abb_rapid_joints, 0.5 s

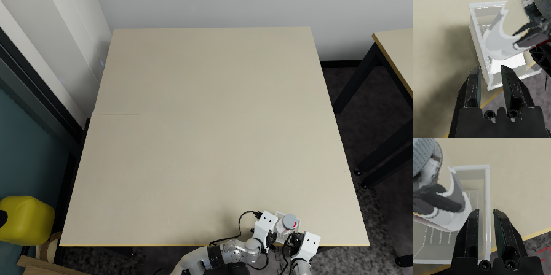R joints 19 -22 -32 -34 47 55 -11, 241 -310 34, 81 -23 -53, -34 -93 -12, 15. L joints -57 -14 -60 24 -89 27 50, 250 -219 48, 44 -61 -66, -54 -77 35, 22. Camera 79 6 1070, 49 0 -87, -3 -100 -1
T_ROB_R: MoveAbsJ [18.8,-22.1,-31.6,-34.3,46.7,54.9,-10.6], vmax, fine, tool0;
T_ROB_R: g_MoveTo 15.3;
T_ROB_L: MoveAbsJ [-57.2,-14.5,-60.1,24.2,-89.4,27.1,49.9], vmax, fine, tool0;
T_ROB_L: g_MoveTo 21.8;

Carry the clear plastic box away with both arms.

T_ROB_R: MoveAbsJ [17.5,-22.5,-29.9,-31.8,44.4,52.2,-9.7], vmax, fine, tool0;
T_ROB_R: g_MoveTo 14.7;
T_ROB_L: MoveAbsJ [-58.9,-15.6,-61.6,28.4,-89.1,25.5,47.0], vmax, fine, tool0;
T_ROB_L: g_MoveTo 21.2;
